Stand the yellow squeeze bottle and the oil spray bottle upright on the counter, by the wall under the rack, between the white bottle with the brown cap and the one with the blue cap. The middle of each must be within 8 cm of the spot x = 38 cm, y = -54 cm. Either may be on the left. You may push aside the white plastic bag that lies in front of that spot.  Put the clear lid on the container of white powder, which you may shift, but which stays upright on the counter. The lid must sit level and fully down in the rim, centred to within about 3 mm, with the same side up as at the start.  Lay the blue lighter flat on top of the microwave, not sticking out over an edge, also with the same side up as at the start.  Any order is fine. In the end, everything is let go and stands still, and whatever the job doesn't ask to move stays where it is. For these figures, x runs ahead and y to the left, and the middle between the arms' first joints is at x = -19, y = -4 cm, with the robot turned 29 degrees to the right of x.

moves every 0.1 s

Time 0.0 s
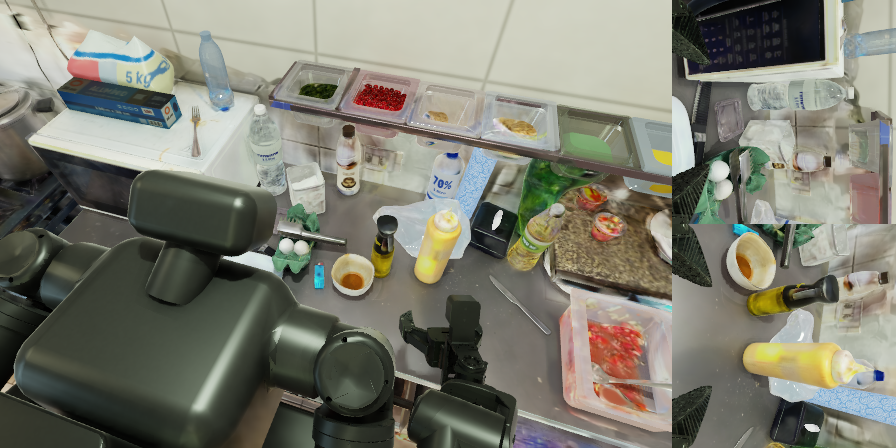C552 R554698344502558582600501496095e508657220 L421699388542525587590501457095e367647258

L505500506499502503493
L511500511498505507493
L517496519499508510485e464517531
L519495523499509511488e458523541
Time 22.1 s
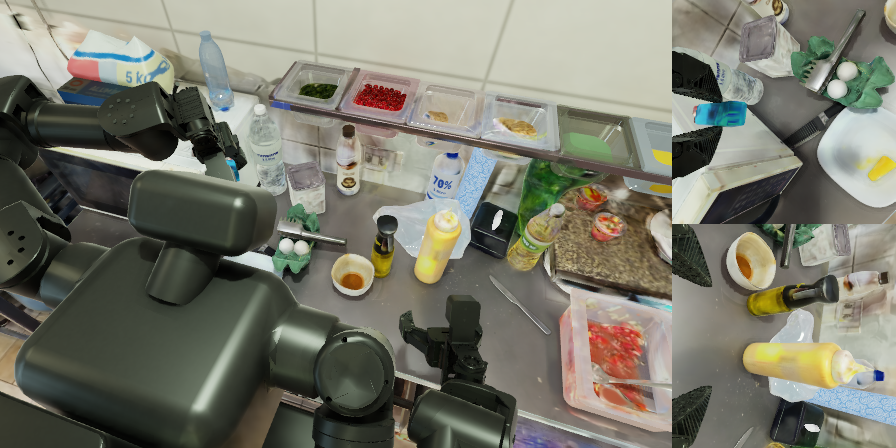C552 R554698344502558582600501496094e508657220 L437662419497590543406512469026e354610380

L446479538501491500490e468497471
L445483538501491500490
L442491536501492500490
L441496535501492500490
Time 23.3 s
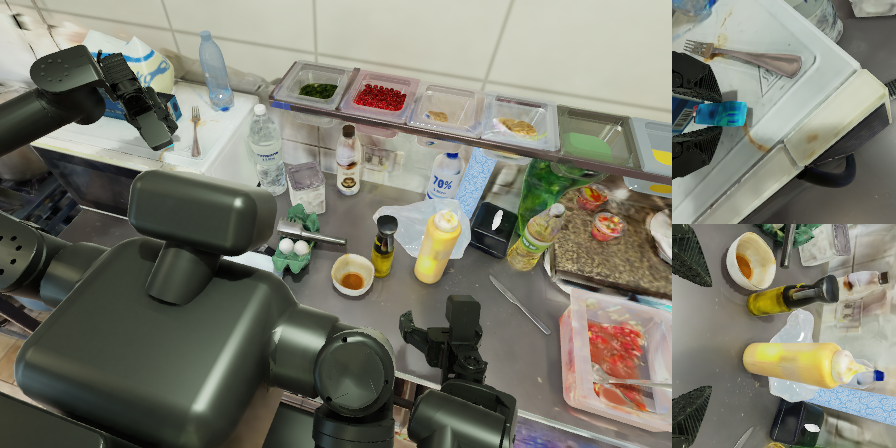C552 R554698344502558582600501496094e508657220 L391664449488589544414513451026e337616362

L499514499
L499506498
L500501500
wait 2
L500501500500499500514
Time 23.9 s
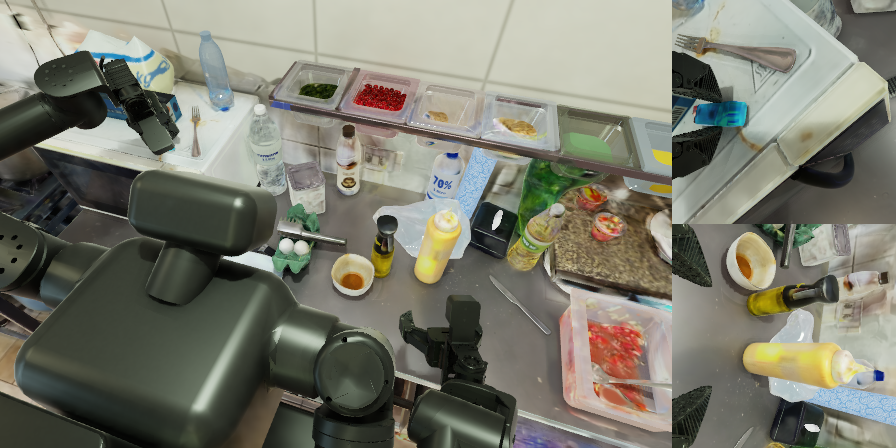C552 R554698344502558582600501496094e508657220 L390667449488589544414513450026e337617361

L500501500500499500514
L501501499500500500513
L501501499500500500506
hold
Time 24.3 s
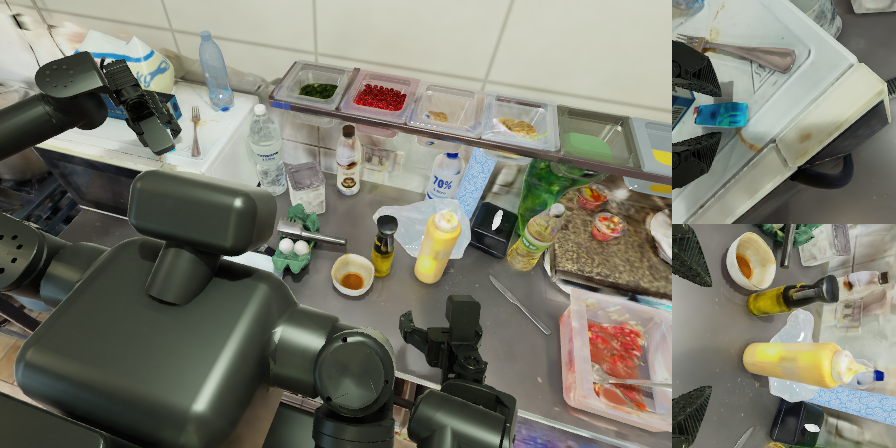C552 R554698344502558582600501496094e508657220 L391667449488589544414513450039e337616361

hold
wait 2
L500492500
L500485500
L499473496
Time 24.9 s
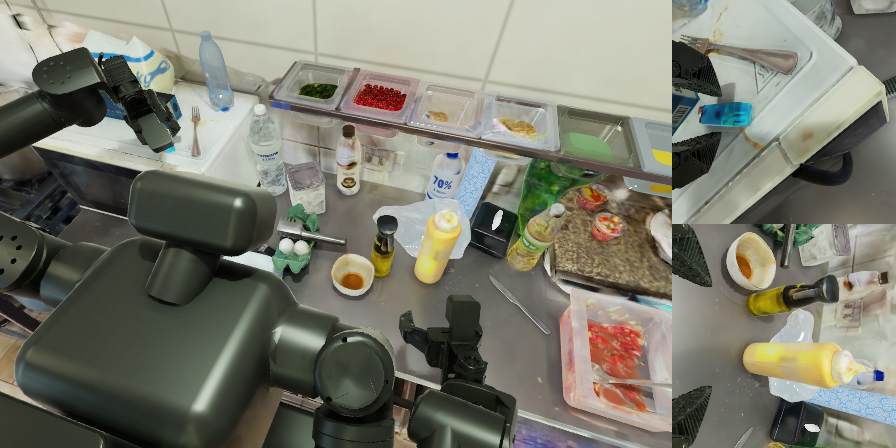C552 R554698344502558582600501496094e508657220 L390664448487590543414512450039e337616361

L497466491
L495466485
L494470481
L495478484
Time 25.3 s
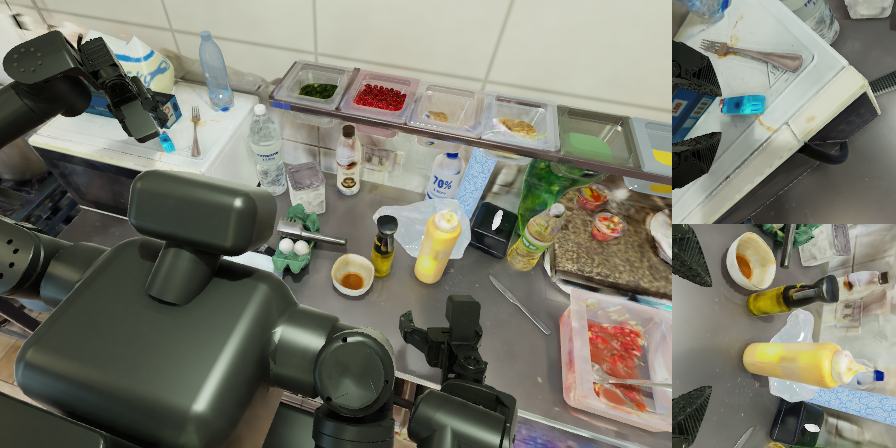C552 R554698344502558582600501496094e508657220 L388653441488589543415512450039e335615358

L496483488
L497491494
L499495498
L500498500
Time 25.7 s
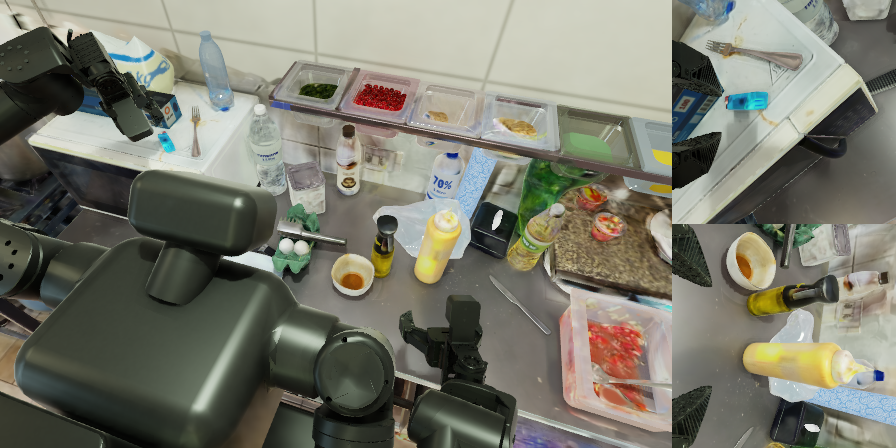C552 R554698344502558582600501496094e508657220 L388650439488589543414513450039e334615357

L499498500
L499498500
L499498500
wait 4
R496502509502502500500
R493503517503504499500
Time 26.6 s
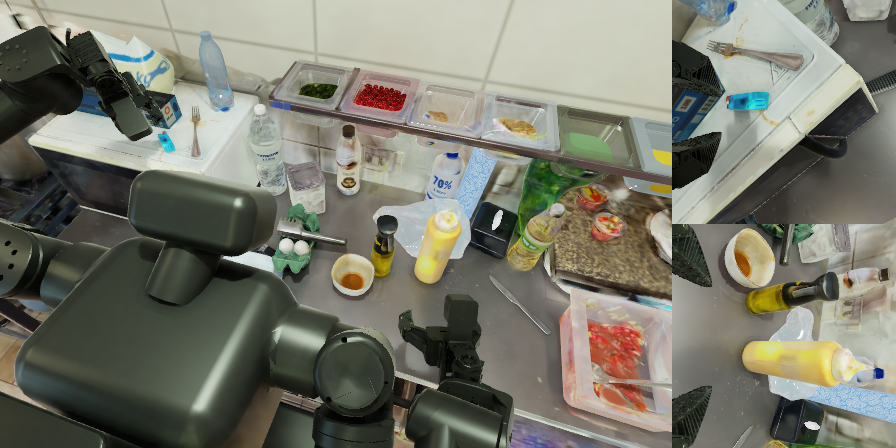C552 R554699346505557582600500494094e508658221 L388649439488589544415513450039e334615357

R485504531506505499500e508506504
R480507539508507499500e513509506
R470513543508507500500
R468516545509508500500
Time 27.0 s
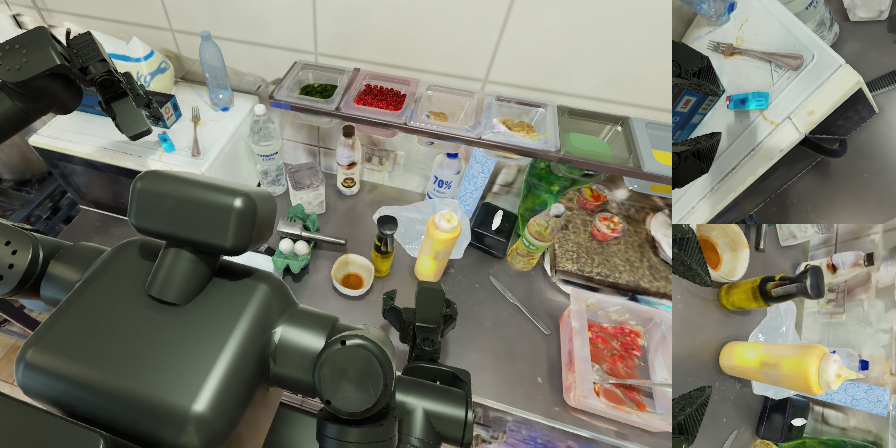C552 R548703360518548586598497481094e510663225 L388649439488589544415513450039e334615357

R463518547511508500492e505525520
R460522545511509500492e505527524
R459526537509507499487
R461523533509507500490
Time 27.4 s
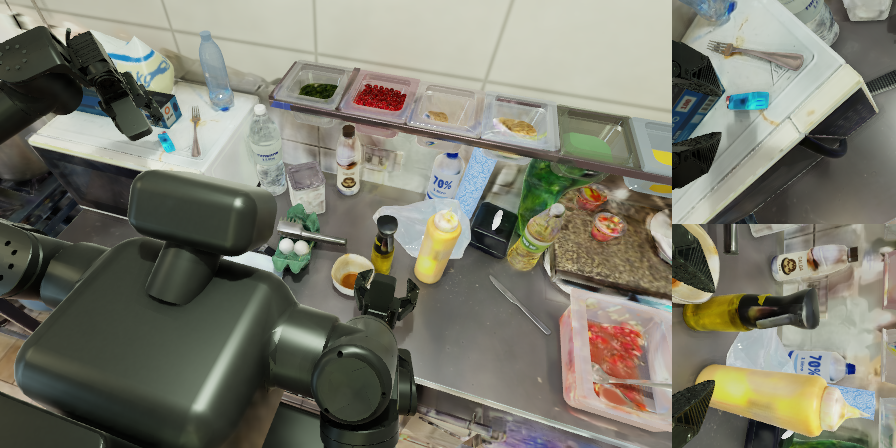C552 R535711376531534589595498468084e510673233 L388649439488589544415513450039e334615357

R471519523507506501491e500520522
R479514517505504501495e511515518
R489507510
R495502505
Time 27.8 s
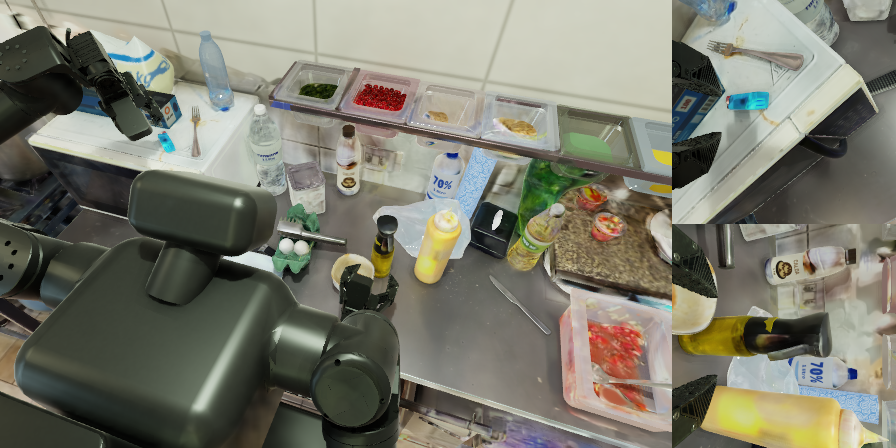C552 R529716382535529589593501463078e510678240 L388649439488589544415513450039e334615357

R500498501
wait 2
R503502509
R507504518
R511506528e520516527
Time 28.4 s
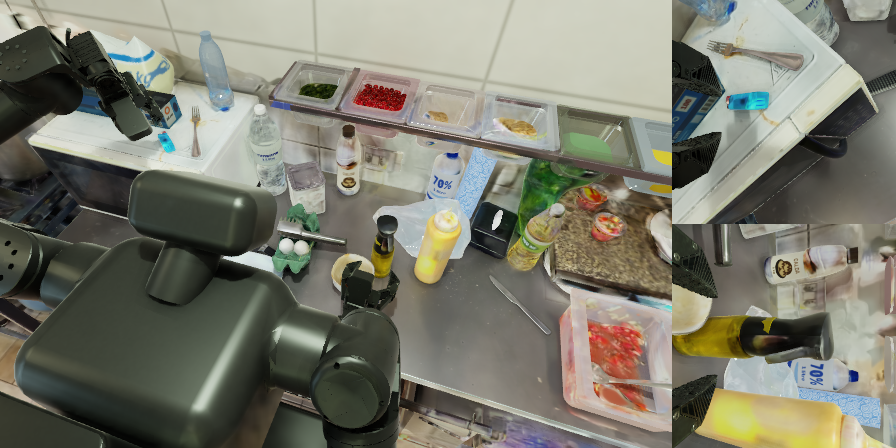C552 R530717386535530589593501463078e511681244 L388649439488589544415513450039e334615357

R514505534e525517533
R513502536
R512501534
R510501528
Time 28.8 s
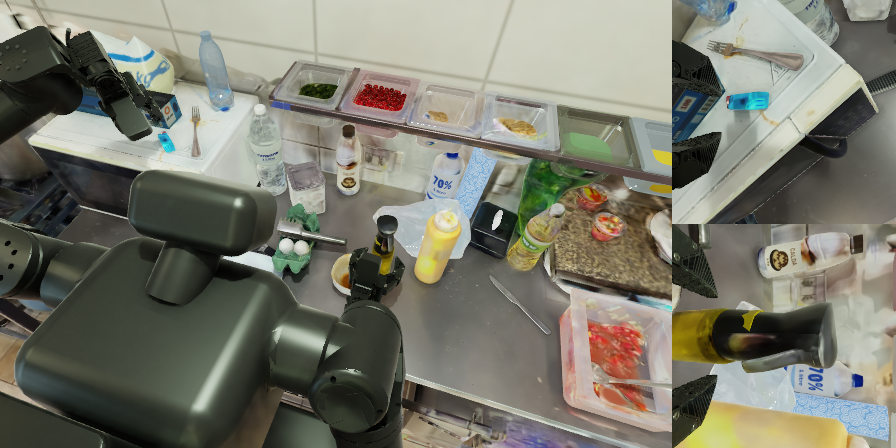C552 R535719398535529589593500463078e518687255 L388649439488589544415513450039e334615357

R509500524e516507524
R505499514500500500460e515503514
R502498506500499499460
R499500501500500500460
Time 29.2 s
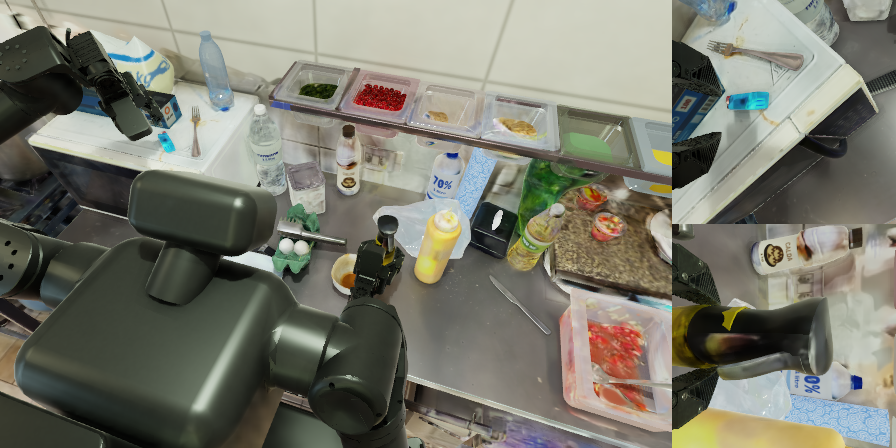C552 R537719403535529589593500463059e522688260 L388649439488589544415513450039e334615357

R499501500500500500460
R499501500500500500460
R500501500500500500460
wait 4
R499490502
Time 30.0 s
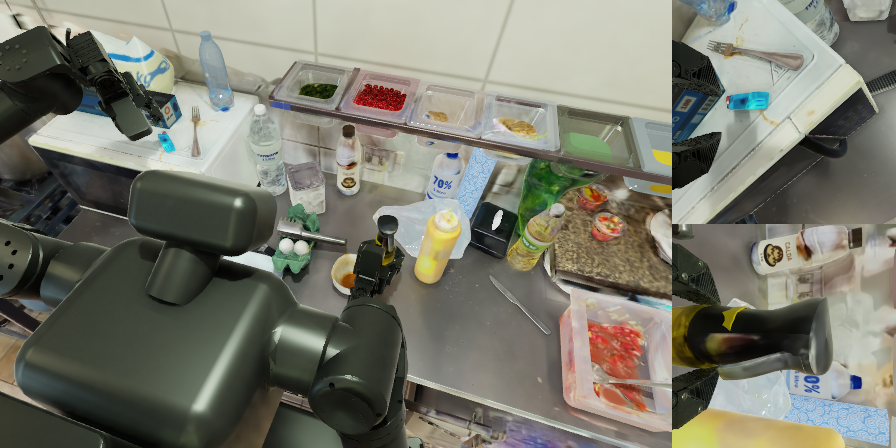C552 R537719403535529589593500463059e522688261 L388649439488589544415513450039e334615357

R499480504500499500490
R496471523501496500490
R495466543502493500490e519506538
R488469560504492500490e518508555
